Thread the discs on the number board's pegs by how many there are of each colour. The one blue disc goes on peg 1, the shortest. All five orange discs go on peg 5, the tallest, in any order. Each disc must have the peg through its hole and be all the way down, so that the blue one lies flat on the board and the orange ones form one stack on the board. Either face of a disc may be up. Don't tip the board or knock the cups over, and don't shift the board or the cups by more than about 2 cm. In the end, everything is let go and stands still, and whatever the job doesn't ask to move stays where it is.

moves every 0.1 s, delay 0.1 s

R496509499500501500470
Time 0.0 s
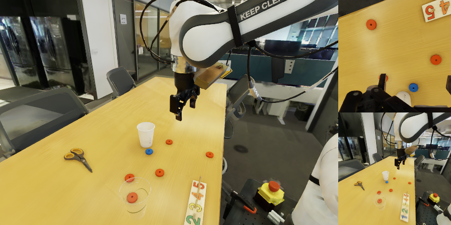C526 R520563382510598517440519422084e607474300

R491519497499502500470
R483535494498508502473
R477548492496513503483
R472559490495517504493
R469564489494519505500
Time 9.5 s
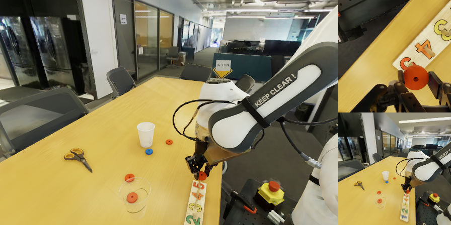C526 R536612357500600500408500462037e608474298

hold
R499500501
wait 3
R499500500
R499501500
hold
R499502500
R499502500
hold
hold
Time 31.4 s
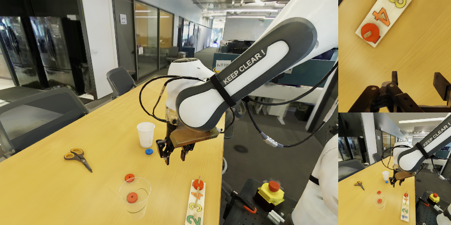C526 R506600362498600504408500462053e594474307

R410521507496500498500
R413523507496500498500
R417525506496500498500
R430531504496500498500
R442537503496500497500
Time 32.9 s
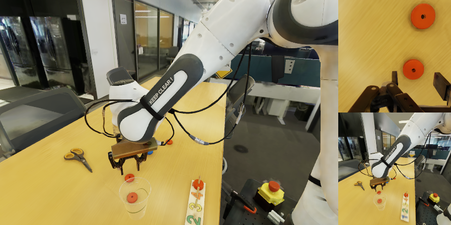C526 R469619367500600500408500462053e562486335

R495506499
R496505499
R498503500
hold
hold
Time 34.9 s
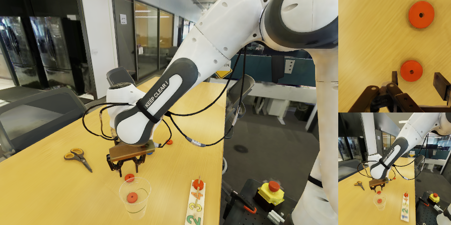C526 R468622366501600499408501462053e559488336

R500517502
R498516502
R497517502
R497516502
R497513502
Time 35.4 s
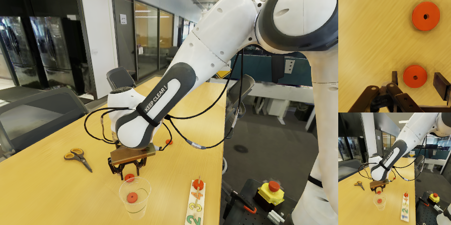C526 R468626366502600498408501462053e558489337

R497510502
R497508503
R497506503502500502500
R498506502
R499505500
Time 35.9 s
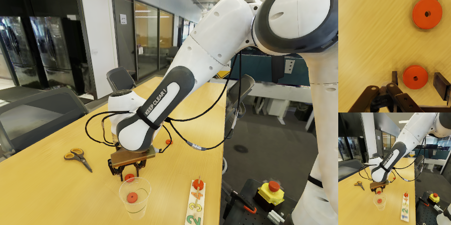C526 R467627367501600499408500462053e557490337

R500503500
hold
hold
hold
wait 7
R501498500500500500460
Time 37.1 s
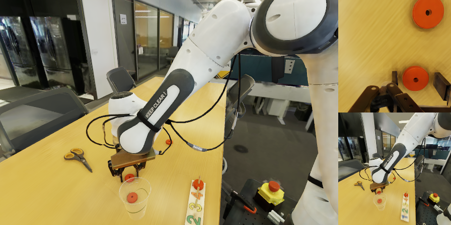C526 R467629367500600500408500462053e556491338

R501498500500500500460
R501498500500500500460
R501497500500500500460
R503487499500500500462
R504477499500500500462
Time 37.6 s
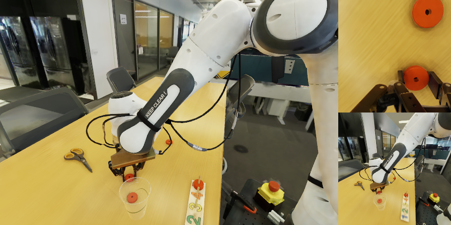C526 R467628367500600500408500462037e558490337

R516464497500500500462
R528455495
R549455490
R565458487
R578465485497498499490
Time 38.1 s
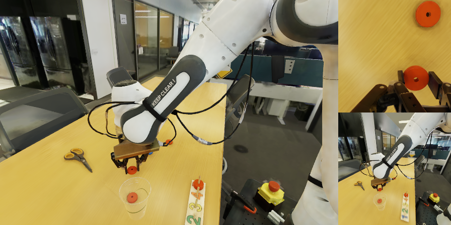C526 R474616367499600502407500463037e566483330

R585470484497498499490
R587473484498498499490
R586474484498497500490
R585474484
R584474485
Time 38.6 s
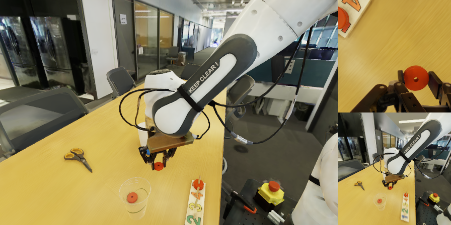C526 R502608363501600501407501463037e586475315

R581476486
R577479486
R568489487
R560499488
R543511490
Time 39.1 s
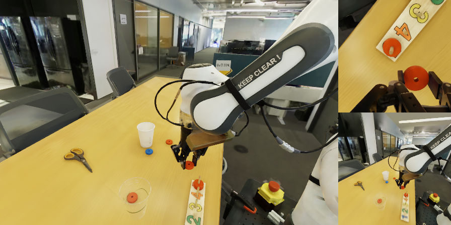C526 R528604360501600501407501463037e605474300

R529519493
R514519497
R505517500
R500510502
R497506503
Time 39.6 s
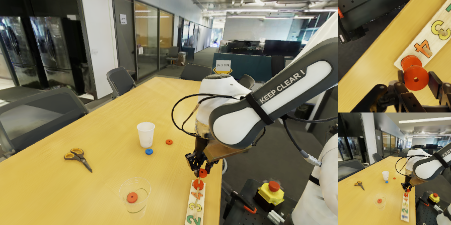C526 R536610357501600501407501463037e610475296

R497503503
R497501503
R497501503
R497501503
R497501503
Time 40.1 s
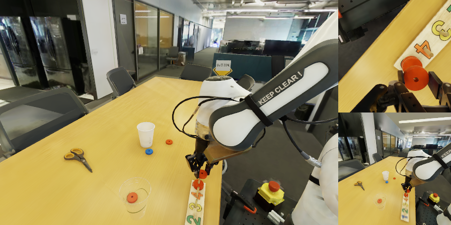C526 R536610357500600500407500462037e609474296

R497500502
R497500501
R497499501
R497498500
R498499500
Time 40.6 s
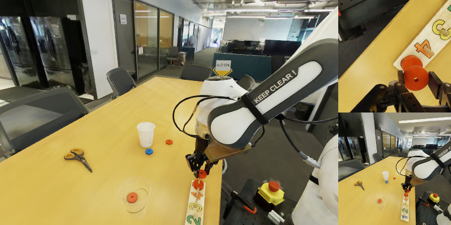C526 R535611358499600500408499461037e608474297

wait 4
R501501500
R501502501
R501503501
R500503501
R500503501
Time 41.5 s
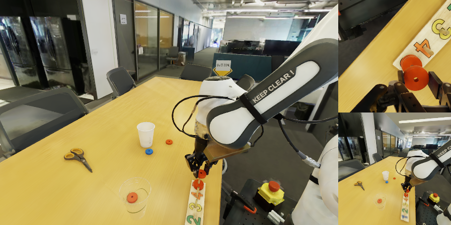C526 R535611358500600499408500461037e608474297

R499502501
R499502501
R499501501
R499501501
hold
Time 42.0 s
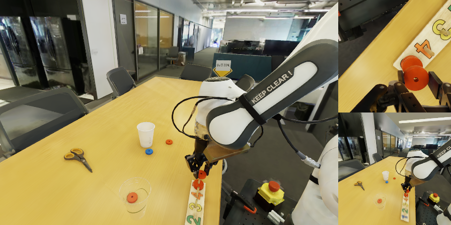C526 R535612358500600499408500461037e607474298

R500501501
R500502500
hold
hold
hold
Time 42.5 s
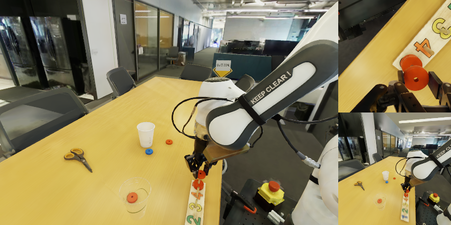C526 R535612358500600499408499461037e606474298

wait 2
R501501500
hold
R501502500
R501503500
R501503500
R501503499
R501502499
R502502499
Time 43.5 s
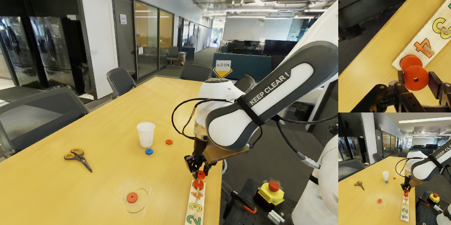C526 R535612358499600500408499461037e606474298

R502502499
R502502499
R502502499
R502502499
R502501499
R502501499
R502501499
R502501499
R502501499
R502501499
R501497499
R501492500
R501492500
R501492500
R501492500
R501492500
R501492500
R500493501
R499494501
R499497501
hold
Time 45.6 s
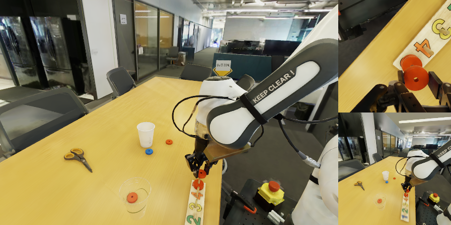C526 R535610358499600500408499461037e608474297

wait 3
R500502500
R500504500
R500504500
R500505500
R500505500
R499505500
R499505500
R499505500
R499505500
R498504501
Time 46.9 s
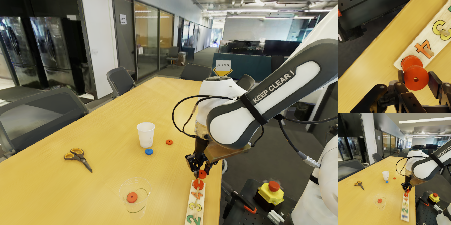C526 R536611358500600499408500461037e608474297

R498502501
R498501501
R498501502
R498501501
hold
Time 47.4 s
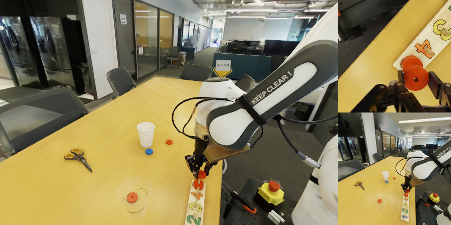C526 R535612358500600499408500461037e607474298

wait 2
R500501500
hold
R500501500
R501502499
R501503500
R501502500
R501502499
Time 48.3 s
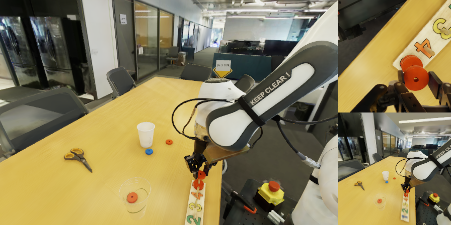C526 R535612358499600500408499461037e606474299

R501502499
R501502499
R501502499
R501502499
R501502499
R501502499
R501502499
R501502499
R501502499
R501502499
R501502499
hold
R498497501
R497495502
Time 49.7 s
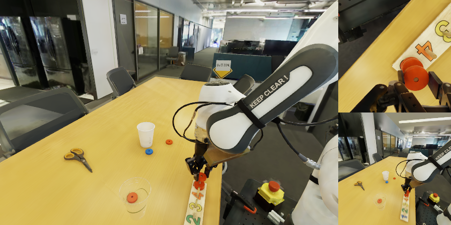C526 R536614358500600499408500461037e605474299

R497494502
R497499502
R497504502
R498509501
R499512500
R500514499
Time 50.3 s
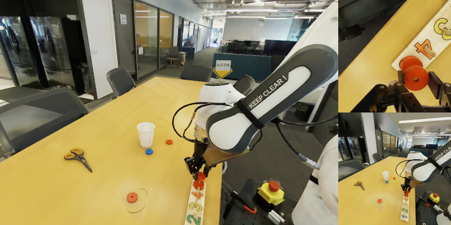C526 R535615358499600500408499461037e604473301

R500515499
R501514499
R501514499
R501512499
R501509499
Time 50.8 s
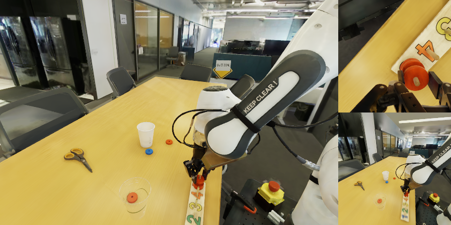C526 R534619358499600500408499461037e601473304

R502506499
R502504499
R501502499
R501502499
R501502500
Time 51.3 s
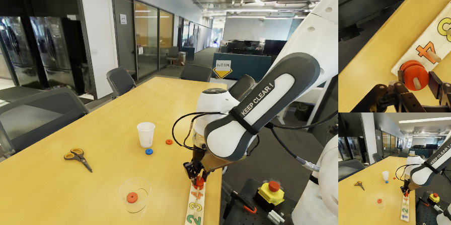C526 R534620358499600499408499461037e599473305

R502501500
R502501501
R502500501
hold
hold
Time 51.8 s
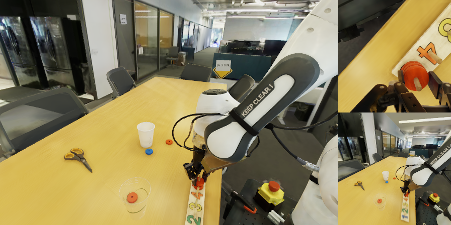C526 R535620358500600499408499461037e599473305

hold
hold
hold
R500499500500500500516
R500499500500500500516
R500499500500500500516
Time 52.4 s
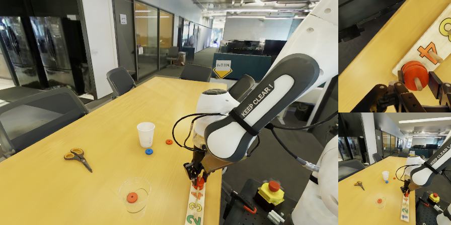C526 R535620358500600500408500461043e599473305

R500499500500500500510
R500490500
R500480501
R497468508500498500500
R494457516500496500500
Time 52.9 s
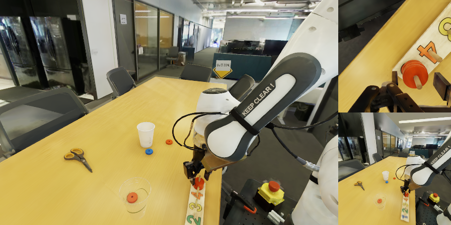C526 R535618358500600500408500461053e600473304

R487457534500493500500
R482461549499490500500
R478474561498489499500
R475485567497488499500
R472496570496487498500
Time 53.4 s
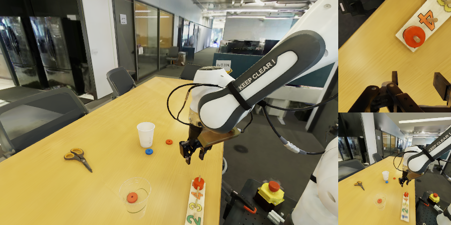C526 R529604375498600504412500453053e601473305

R470503571496487497500
R469506573496486497500
R468506573496486497500
R468505574496486497500
R468504575496487497500
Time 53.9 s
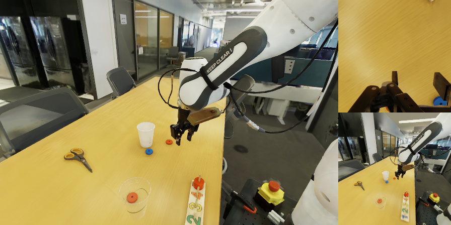C526 R520603400498600503419500441053e589475322

R469508572496487497500
R470511569496487498500
R474521559497488498500
R477528550497489498500
R483534535497491498500
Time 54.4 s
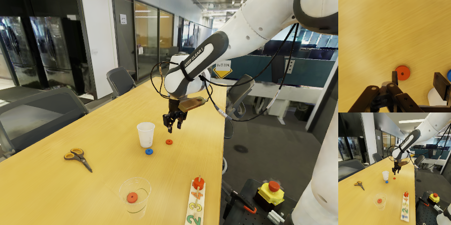C526 R511605423498600503427500432053e578481338

R488535523497493498500
R492530514498494498500
R494524510499496499500
R495515507499496499500
R496509506499497500500
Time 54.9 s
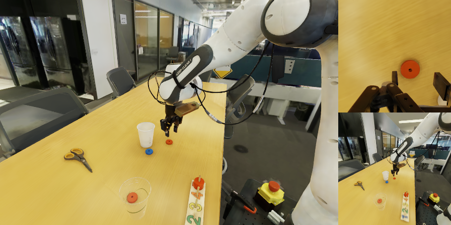C526 R509615427500600500429500429053e572487347

R496505506500497500500
R497504505
R497504504
R497504504
R497504504
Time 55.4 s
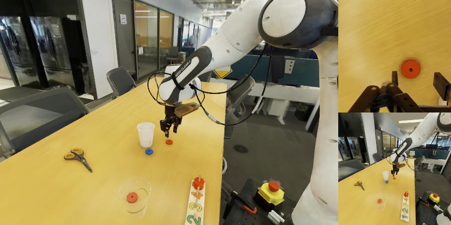C526 R509615428500600500430500428053e572488348

R497503503
R498502501
R498501499
R498500498
R499499498
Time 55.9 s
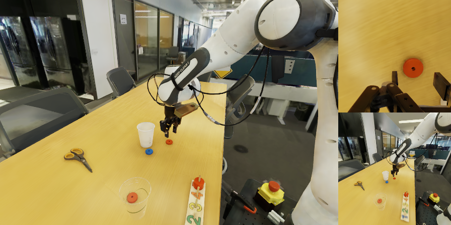C526 R508616429500600500432500427053e571488348

hold
hold
hold
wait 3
R498508499
R498516499
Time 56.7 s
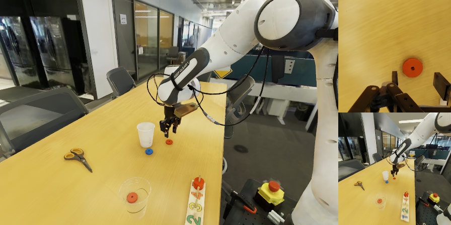C526 R508616429500600500431500427053e570489349

R497521499
R497524499
R497519500
R498516500
R498513500
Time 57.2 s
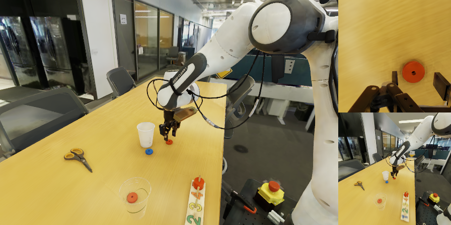C526 R508622429500600500432500427053e569491351

R498512500
R498512500
R499513500
R499513500
R499510500
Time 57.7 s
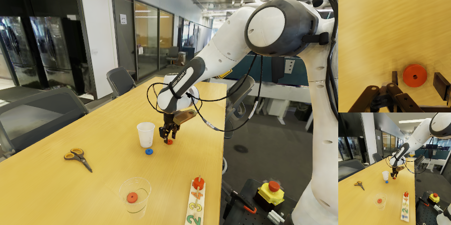C526 R508626429500600500432500427053e568492352

R499507500
R499504501
R499503501
R499502501
R499502500
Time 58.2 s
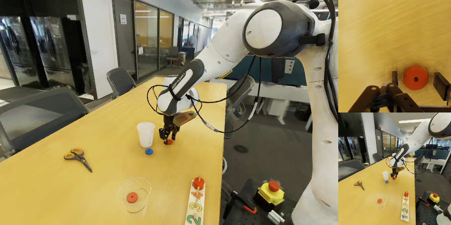C526 R507627429500600500432500427053e567493353

hold
hold
hold
hold
R499499500500500500460
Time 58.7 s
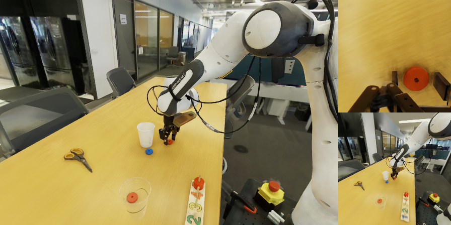C526 R507628429500600500432500427053e567493353

R499499500500500500460
R499499500500500500460
R500500500500500500460
R501491499499501500462
R501481498499501500462
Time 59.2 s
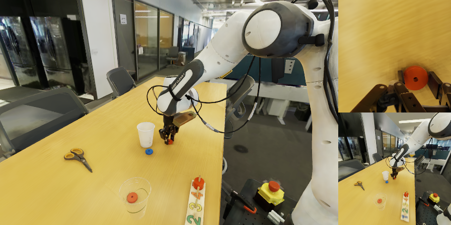C526 R507627429500600500432500427037e568492352

R505468487499503500462
R511457476499506499490
R519453456499508499490
R528454439499509499490
R536461425499510499490
